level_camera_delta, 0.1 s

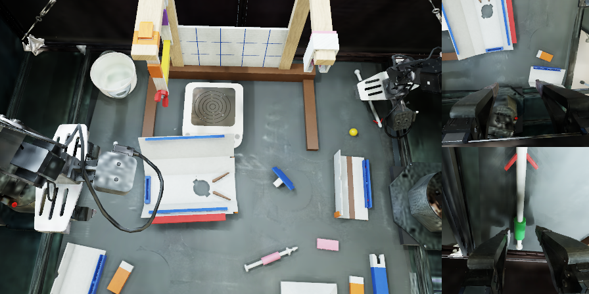R 393 817 475, -7 95 31, -97 1 -24, 37. L -211 556 133, 15 99 -2, -5 -1 -100, 57. Camera 836, 0 93 36, 100 0 0

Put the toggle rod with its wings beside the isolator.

R502505495499500499499 L500500500500500500501
